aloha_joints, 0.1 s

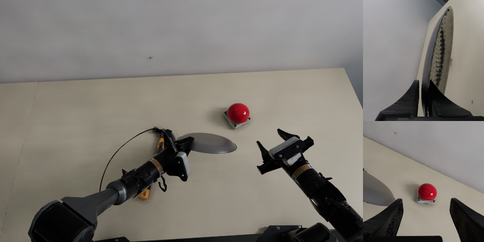R joints 14 45 -26 -24 10 9, 267 -217 261, 88 26 -40, 38 -89 26, 63. L joints -37 92 -31 21 -44 45, 298 14 203, 62 -75 -24, -53 -18 -83, 9. Camera -36 60 956, 48 -3 -88, -6 -100 0
[-0.643, 1.610, -0.534, 0.366, -0.761, 0.793, 0.09, 0.241, 0.787, -0.446, -0.422, 0.169, 0.162, 0.63]

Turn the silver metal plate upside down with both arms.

[-0.849, 1.712, -0.514, 0.126, -0.829, 1.278, 0.00, 0.148, 0.688, -0.502, -0.069, 0.509, 0.039, 0.70]
